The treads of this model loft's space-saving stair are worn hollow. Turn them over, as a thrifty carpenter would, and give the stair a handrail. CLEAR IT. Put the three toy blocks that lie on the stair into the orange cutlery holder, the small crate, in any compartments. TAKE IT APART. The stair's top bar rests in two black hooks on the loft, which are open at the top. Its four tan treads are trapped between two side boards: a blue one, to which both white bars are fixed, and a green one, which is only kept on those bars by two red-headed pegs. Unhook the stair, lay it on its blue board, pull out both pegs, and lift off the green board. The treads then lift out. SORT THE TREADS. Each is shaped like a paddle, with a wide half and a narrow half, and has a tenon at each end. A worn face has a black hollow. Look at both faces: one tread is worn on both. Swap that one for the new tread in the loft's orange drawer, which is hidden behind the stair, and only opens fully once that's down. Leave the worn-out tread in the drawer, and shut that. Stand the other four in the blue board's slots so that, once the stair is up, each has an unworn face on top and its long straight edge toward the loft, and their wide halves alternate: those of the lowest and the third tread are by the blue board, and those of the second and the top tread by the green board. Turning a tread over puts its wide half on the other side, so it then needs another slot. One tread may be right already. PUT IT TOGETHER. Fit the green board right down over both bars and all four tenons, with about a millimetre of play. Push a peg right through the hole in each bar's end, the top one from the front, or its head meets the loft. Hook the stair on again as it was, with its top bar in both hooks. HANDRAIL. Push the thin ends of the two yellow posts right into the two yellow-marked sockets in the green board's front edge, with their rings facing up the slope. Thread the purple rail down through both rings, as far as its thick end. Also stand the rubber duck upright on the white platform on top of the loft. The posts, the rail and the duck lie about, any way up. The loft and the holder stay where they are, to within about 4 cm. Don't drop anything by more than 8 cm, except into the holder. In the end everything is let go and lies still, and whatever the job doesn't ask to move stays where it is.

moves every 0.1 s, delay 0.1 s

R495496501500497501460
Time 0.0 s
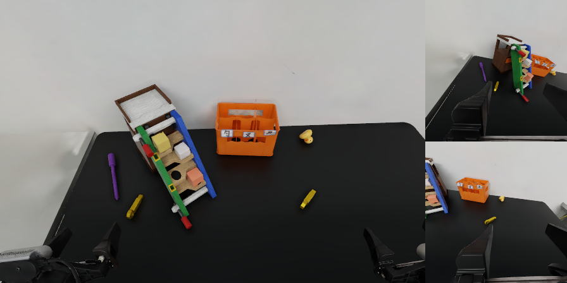C549 R581611291493537593599492511100 L437608290505533594599483501100

R490491503500495502460
R477479508499489504461
R466466513500485506480
R456455522501482508492
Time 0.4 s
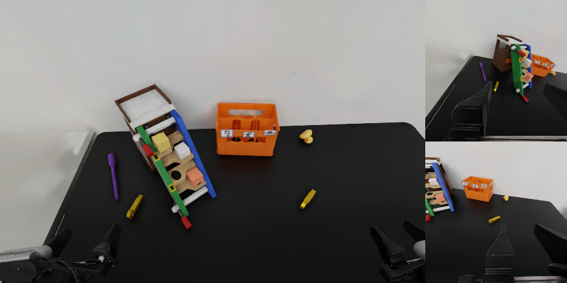C549 R577609292484540590598495519050 L437608290505533594599483501100

R453452527501481509500
R457459530501485507500
R462467530500489506500
R466474529500491505500
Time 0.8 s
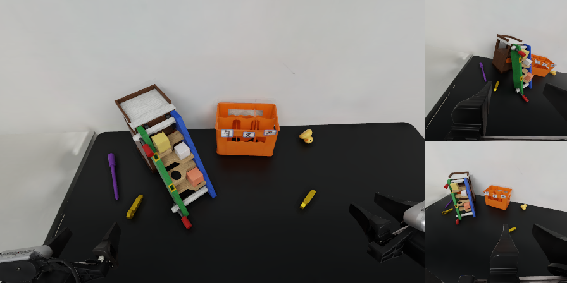C549 R562597299463540584592503539046 L437608290505533594599483501100

R476481521500495504500
R475485521500495503500
R471487523500495503500
R466487528499494503500
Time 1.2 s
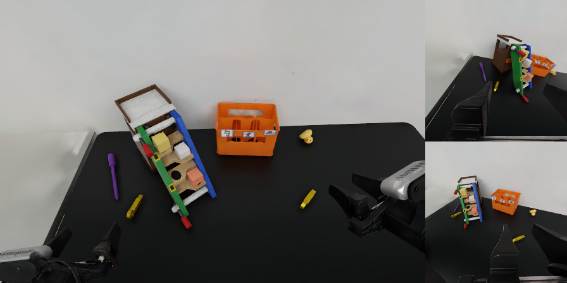C549 R553592305456541580589508545046 L437608290505533594599483501100

R474488522500496503500
R473492521500497503500
R468495521500496503500
R462497523499496503500
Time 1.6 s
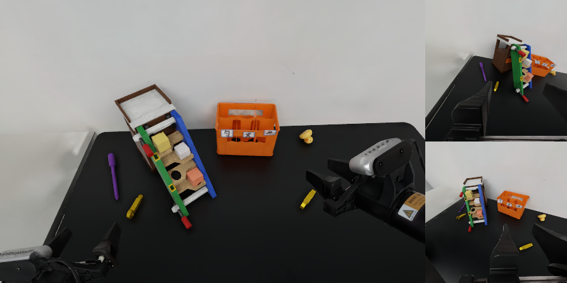C549 R544591312450542576586509551046 L437608290505533594599483501100

R471495518500497503500
R471498517500498502500
R467501517501497501500
R460504519500496501500
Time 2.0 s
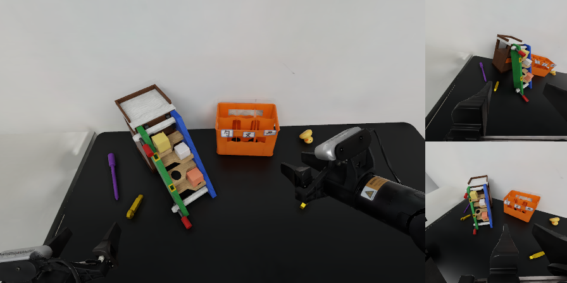C549 R533593317446544572583513554046 L437608290505533594599483501100

R471502515
R471504514501498501500
R467508513501498500500
R461512514500498500500
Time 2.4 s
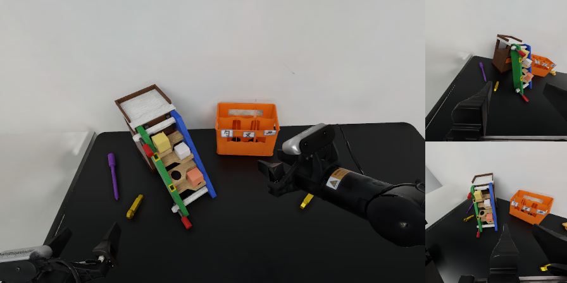C549 R522596321443546569581514557046 L437608290505533594599483501100

R472508512
R473511510501500499500
R470515510501499498500
R465520510
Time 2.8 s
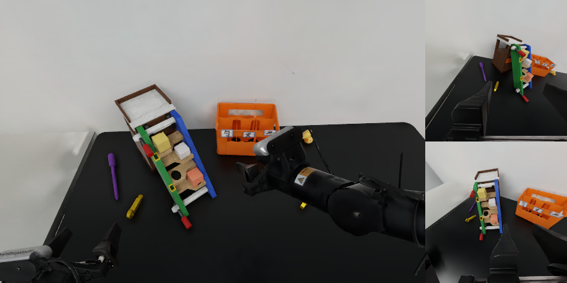C549 R512601323443548566580514559046 L437608290505533594599483501100

R475514509501500498500
R477517507502500497500
R475521506501501496500
R471527505501501495500
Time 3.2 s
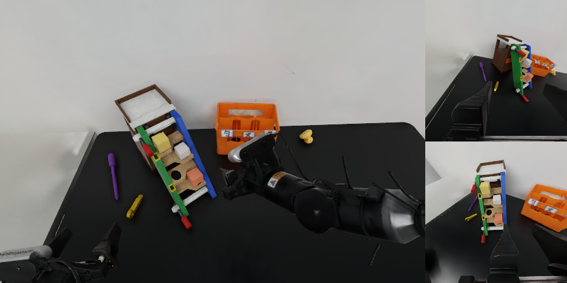C549 R503608324443550565579511560046 L437608290505533594599483501100

R478520504501501496500
R481522504502501496500
R481524504502502495500
R480525503502501494500
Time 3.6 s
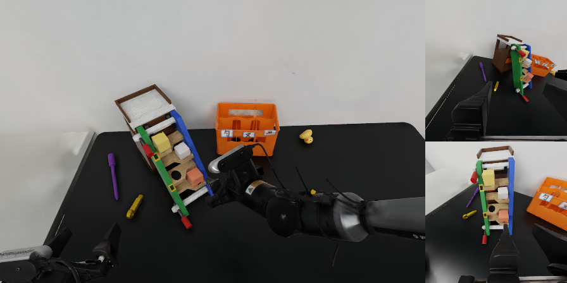C549 R496617324446554565580508560046 L437608290505533594599483501100

R484521503501501495500
R487516506501502497500
R489513508502501498500
R490511508502501498500
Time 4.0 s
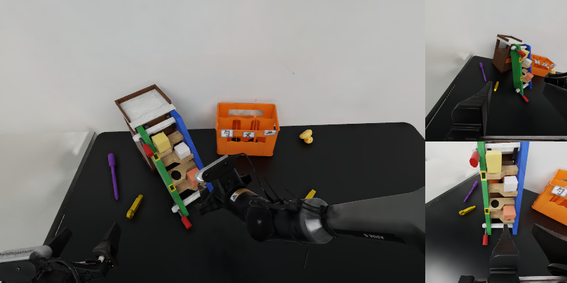C549 R491625325450557565581504559046 L437608290505533594599483501100

R492508507
R492506506
R493505506
R494504508
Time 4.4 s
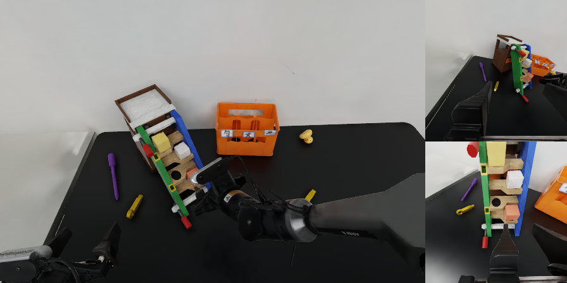C549 R489629326451558565581502559046 L437608290505533594599483501100

R494503509
R494502509
R495500507
R497498506
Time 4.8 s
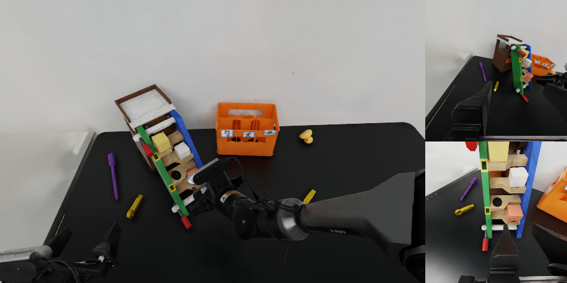C549 R487631327451559565581502559046 L437608290505533594599483501100

R499497505
R499497505
R499497505
R499497505
R499497505
R499497505
R499497505
R500498504
R500498504
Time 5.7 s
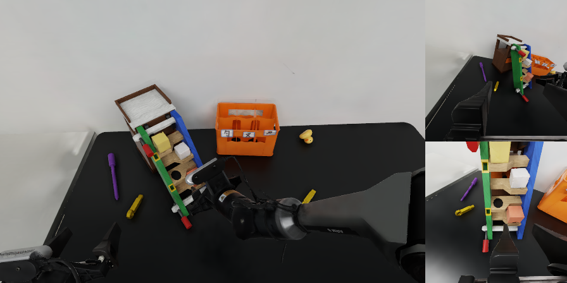C549 R486631327451558565580502559046 L437608290505533594599483501100

R500498504
R500498504
R500499504
R500499504
R501499504
R501498504
R501498504
R500499506502501499500
R500499508
R500500510
R500501511502502500500
R501502513502503500500
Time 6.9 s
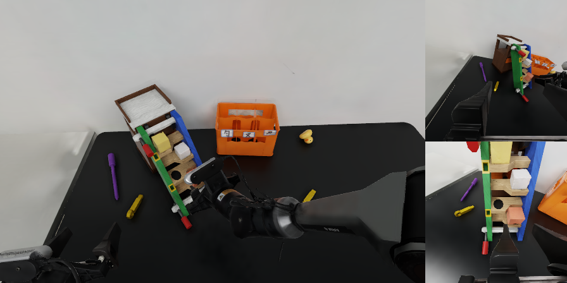C549 R485631328451558565580501559046 L437608290505533594599483501100

R501501510502502500500
R501501510
R501500510
R501500509
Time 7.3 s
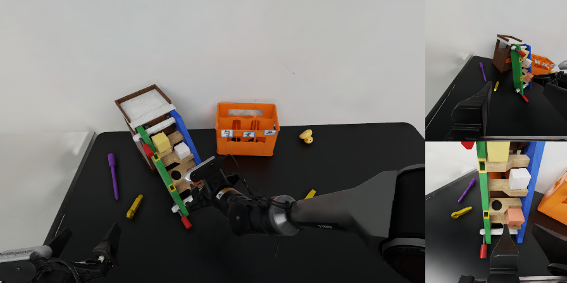C549 R485633330452557566581500558046 L437608290505533594599483501100

R501499506
R501499504
R501498504
R501498504
R501499504
R501499504
R501499504
R501498504
R501499504
R501499503
R500499503
R501498503
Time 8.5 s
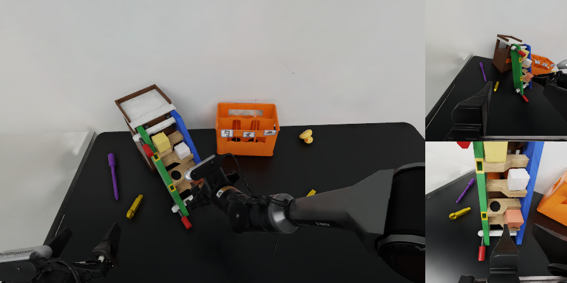C549 R485633331452557567581500558046 L437608290505533594599483501100

R499500505
R498501506502501501500
R496503509
R495504510
R495504510
R496503510
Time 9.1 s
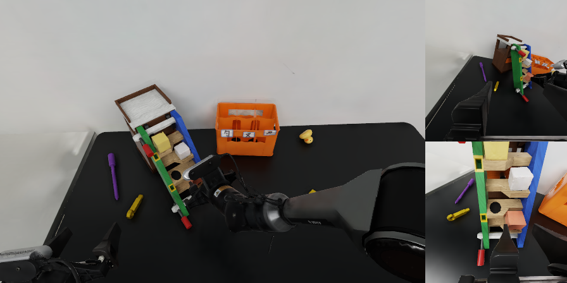C549 R484634333452557567582500558046 L437608290505533594599483501100

R497503509
R497503509
R497502507
R498502506
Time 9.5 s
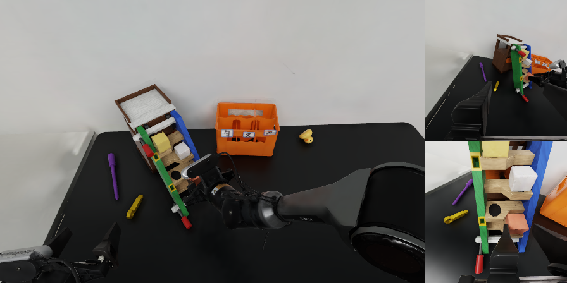C549 R483636335453556568582500558046 L437608290505533594599483501100

R498502505
R498502503
R499501502
hold
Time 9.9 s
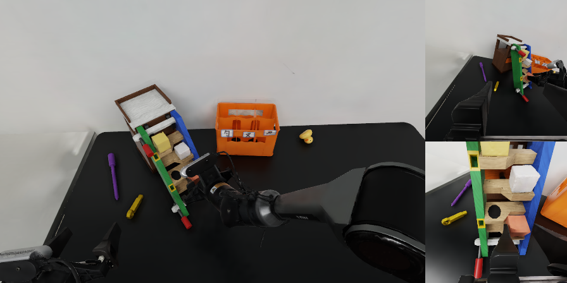C549 R482637336453556568582499557046 L437608290505533594599483501100

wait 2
R500500501500500500495
R500500501500500500495
R500500501500500500490
R500500501500500500490
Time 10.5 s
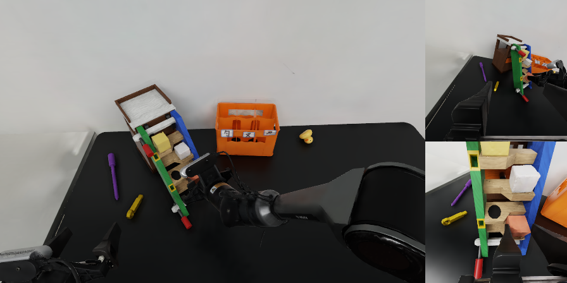C549 R482637337453556568582499557040 L437608290505533594599483501100

R500500501500500500490
R500500501499500500490
R500500501499500500490
R500500500500500500495
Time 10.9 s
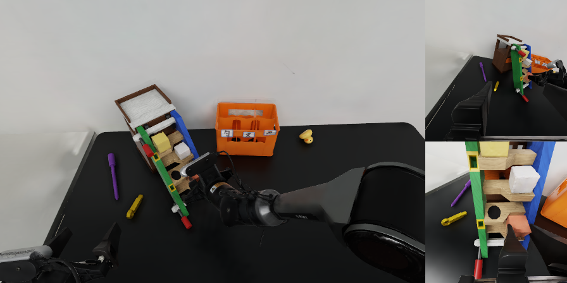C549 R482636337453556568582500557032 L437608290505533594599483501100

R500500499500500500495
R502498497499500500495
R503496495499499500505
R508488489
R513481483
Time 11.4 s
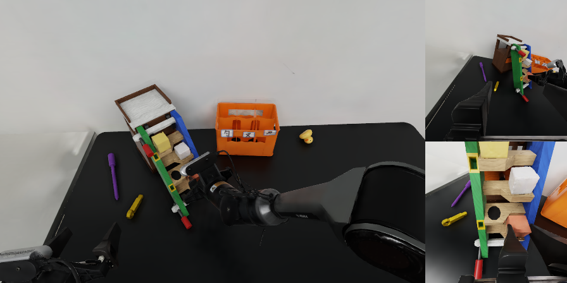C549 R482636337452556568582500557032 L437608290505533594599483501100

R519473489500499497500
R523469497501500496500
R526466514503499493500
R531466530504498492500
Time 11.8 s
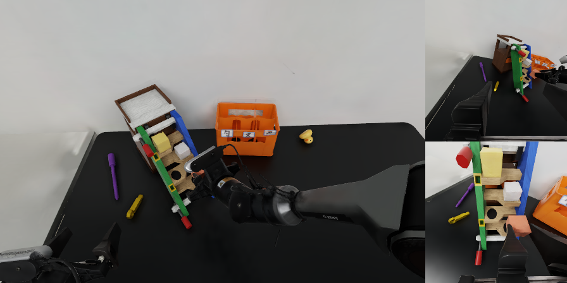C549 R487626335452555568581497559032 L437608290505533594599483501100

R527473537502494492500
R519477539499490495500
R509484527498491497500
R505487525497486499500
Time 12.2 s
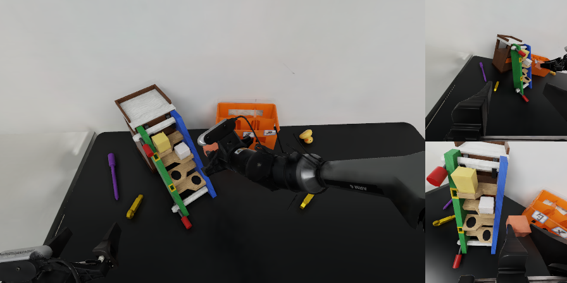C549 R495618348453558567577491563032 L437608290505533594599483501100

R503489529496481499500
R505487531497477501500
R509484531500475502500
R510480529502477506500
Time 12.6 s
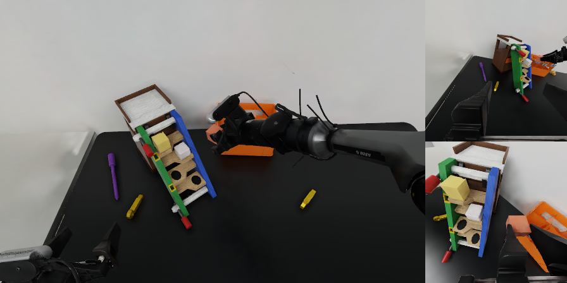C549 R498614359442560555564491577032 L437608290505533594599483501100

R510479527503479508500
R511489527501484509500
R510498524499489509500
R508504520497493509500
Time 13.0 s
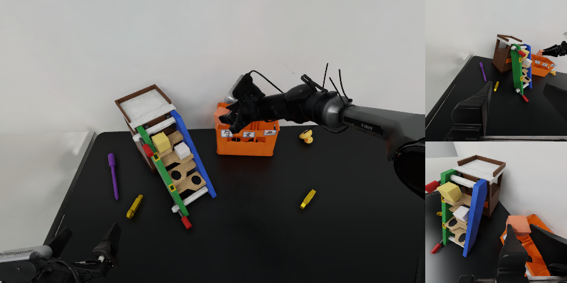C549 R503609371428554545549492587032 L437608290505533594599483501100

R504509513497495507500
R500510507498497505500
R498509503498498504500
R498507502499498504500
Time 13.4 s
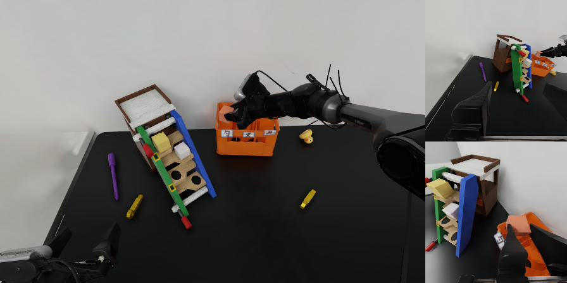C549 R506614377424551541546497589032 L437608290505533594599483501100

R498504502499498504500
R498502501499499504500
R497502500499499503500
R497502499
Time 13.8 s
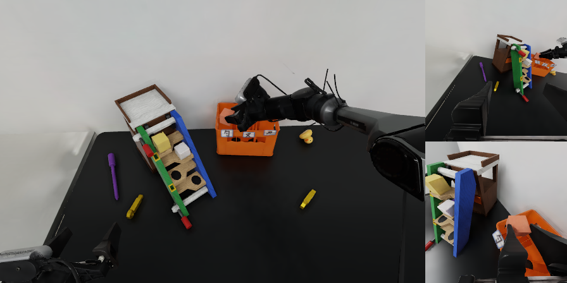C549 R506617378424551540545499589032 L437608290505533594599483501100

R496503498
R497501498
R497499498
R497498497
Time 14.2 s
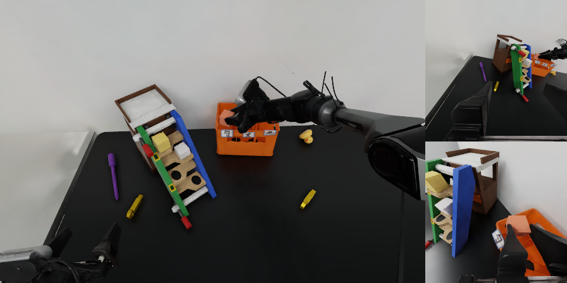C549 R506619378423551540545499589032 L437608290505533594599483501100

R497498497
R497498497
R497498497
R497498497
R497498497
R497499497
R497498497
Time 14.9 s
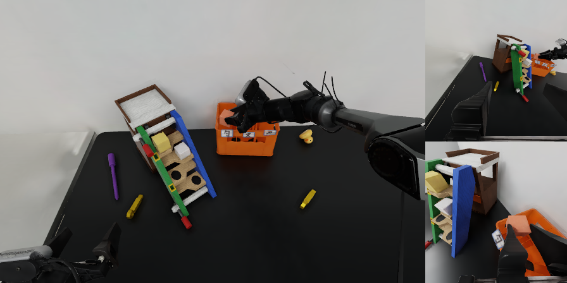C549 R506618378423550540545498589032 L437608290505533594599483501100

R498499497
R498500497
R498499497
R498499497
R498500497499499502514
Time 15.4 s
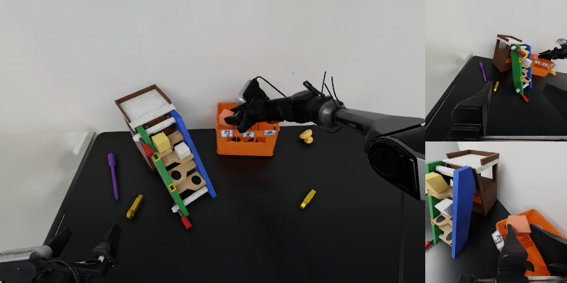C549 R506618378423550540545499589032 L437608290505533594599483501100

R498499497499499502514
R498499497499499502509
R498500497
R498500497
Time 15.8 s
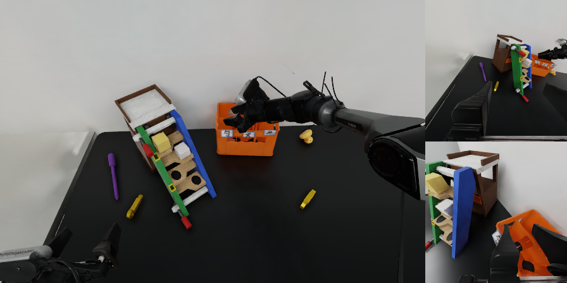C549 R506618378423550540545499589045 L437608290505533594599483501100

R498500497
R500494496
R501489494
R495480488500501500500
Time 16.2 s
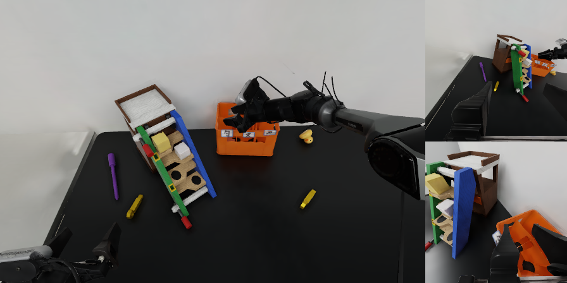C549 R506618378422549539545499589045 L437608290505533594599483501100

R489471482501503500500
R478472476501505499500
R469477472502506498500
R467484472502506498500
